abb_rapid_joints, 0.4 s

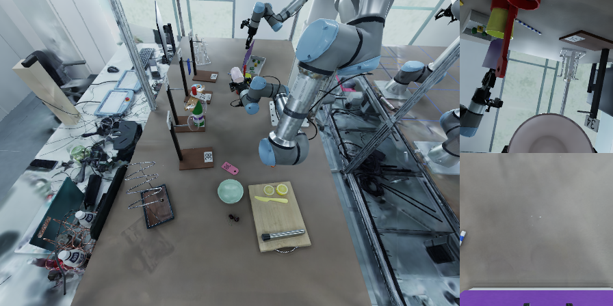R joints 49 -128 125 -50 110 70, 300 -639 177, 20 -7 -98, -29 -96 1, 37. L joints -21 -122 -109 9 88 337, 379 -41 257, 27 -96 -2, 95 27 -18, 76. Camera 403 1107 996, 1 -59 -80, -100 -4 2
T_ROB_R: MoveAbsJ [49.0,-127.7,124.9,-50.0,109.9,69.7], vmax, fine, tool0;
T_ROB_R: g_MoveTo 37.0;
T_ROB_L: MoveAbsJ [-20.8,-121.6,-109.4,8.8,88.0,337.1], vmax, fine, tool0;
T_ROB_L: g_MoveTo 76.1;

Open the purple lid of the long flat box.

T_ROB_R: MoveAbsJ [64.1,-114.3,119.8,-72.6,129.1,51.2], vmax, fine, tool0;
T_ROB_R: g_MoveTo 0.0;
T_ROB_L: g_MoveTo 36.4;
